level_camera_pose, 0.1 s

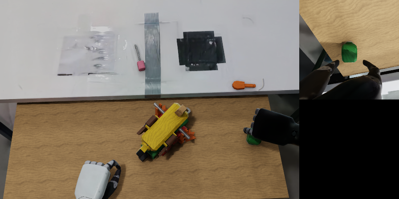R 315 894 306, 8 95 31, -96 -1 29, 53, tips 0 95 172, 1 164 187, -13 98 116, -31 103 119, -51 105 116. L -83 915 208, 73 51 46, -4 -64 77, 0, tips 37 100 170, 37 123 179, 37 94 119, 53 96 115, 70 102 112. Camera 905, 0 91 42, 100 0 0
R579723327508595531404499529053t500500500i500500500m500500500r500500500l500500500 L479729302573551546496436577000t500500500i500500500m500500500r500500500l500500500

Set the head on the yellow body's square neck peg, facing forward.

R579727326509595530404500528058i500499500 Li500499500
